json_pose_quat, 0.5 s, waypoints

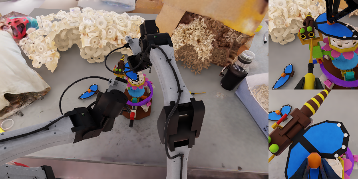R 465 -29 239, 35 43 -83, 66 -74 -11, 16. L 332 28 233, 92 4 -38, -7 -96 -28, 12. Camera -48 -95 761, 60 7 -80, 12 -99 0
{"right": {"position": [0.465, -0.029, 0.239], "rotation": [0.151, -0.899, -0.327, -0.249], "gripper": 0.016}, "left": {"position": [0.332, 0.028, 0.233], "rotation": [0.097, -0.824, 0.106, -0.548], "gripper": 0.012}}

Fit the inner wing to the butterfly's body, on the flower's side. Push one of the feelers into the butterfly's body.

{"right": {"position": [0.464, -0.029, 0.239], "rotation": [0.151, -0.900, -0.326, -0.248], "gripper": 0.001}, "left": {"position": [0.326, 0.032, 0.232], "rotation": [0.093, -0.823, 0.111, -0.550], "gripper": 0.000}}
